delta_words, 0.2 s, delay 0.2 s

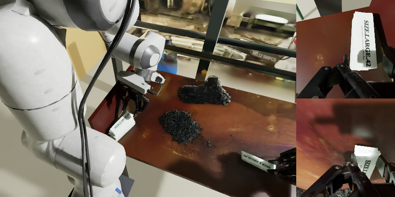R 465 699 270, -48 83 28, -49 1 -87, 37. L -86 645 495, -34 85 -41, -80 -3 59, 59. Camera 731, -1 75 66, 100 1 0

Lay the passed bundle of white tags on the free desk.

R left 1 up 1 near 1 cw 1 tipleft 1 close 36 L left 1 down 2 tipaway 0 open 1
